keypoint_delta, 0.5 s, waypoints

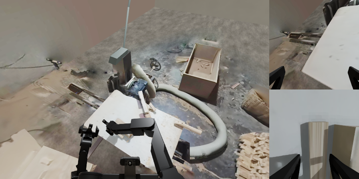R -207 1098 496, -5 97 23, 60 -16 78, 47. L -382 983 482, -13 31 94, 92 39 0, 99. Camera 1117, -1 75 66, 100 2 0

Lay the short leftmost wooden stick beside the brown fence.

R501500500521495528477507470 L500500500496498500504502500
